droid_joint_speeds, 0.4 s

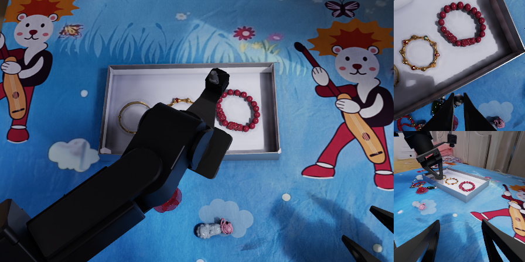R joints -3 42 14 -86 -35 36 -1, 428 -245 97, 69 70 -18, 71 -70 0, 55. L joints 50 -4 -60 67 43 25 -74, 547 -21 71, 30 -15 -94, -42 -91 0, 12. Camera 292 -60 681, 42 7 -90, 6 -100 -5

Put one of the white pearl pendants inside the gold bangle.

[0.00, 0.00, 0.00, 0.00, 0.00, 0.00, 0.00, 0.43, 0.12, -0.12, 0.02, -0.22, 0.20, 0.04, 0.08, 0.95]
